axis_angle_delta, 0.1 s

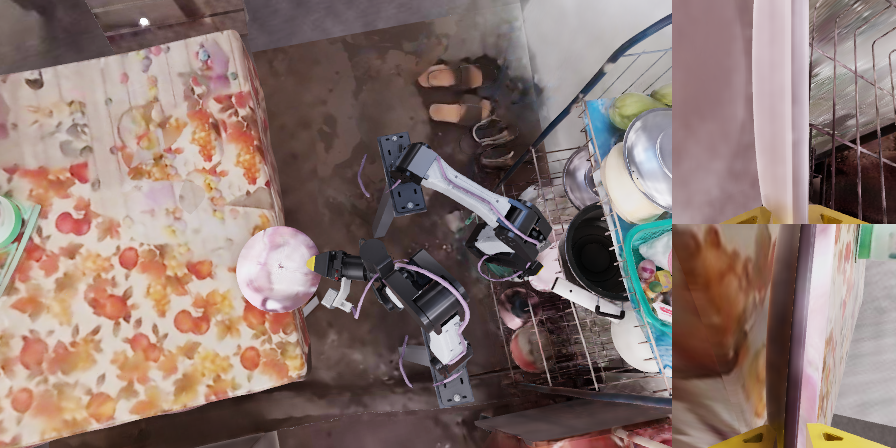R -263 45 384, -91 31 -29, -30 4 95, 9. L 369 -45 102, 82 -27 -50, 12 -77 62, 9. Camera -243 -136 1646, 4 21 -98, 98 -20 0

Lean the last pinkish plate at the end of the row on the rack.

right position: 0.0 0.0 0.0; rotation: -0.27 -0.53 0.81 0.1; gripper: 0.0
left position: 0.2 0.1 -0.8; rotation: -0.87 -0.36 -0.33 1.9; gripper: 0.0
